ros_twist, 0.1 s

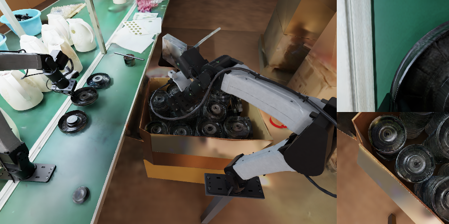R 215 -192 203, 34 32 -88, 69 -72 1, 98. L 393 368 56, 24 0 -97, -5 -100 -2, 3. Camera -230 -170 672, 65 4 -76, 6 -100 0

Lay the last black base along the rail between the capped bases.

right_twist: {linear: {x: 0.000, y: 0.000, z: 0.000}, angular: {x: 0.00, y: 0.00, z: 0.00}}
right_gripper: {position: 0.098}
left_twist: {linear: {x: 0.004, y: 0.001, z: -0.038}, angular: {x: -0.03, y: 0.00, z: -0.04}}
left_gripper: {position: 0.000}
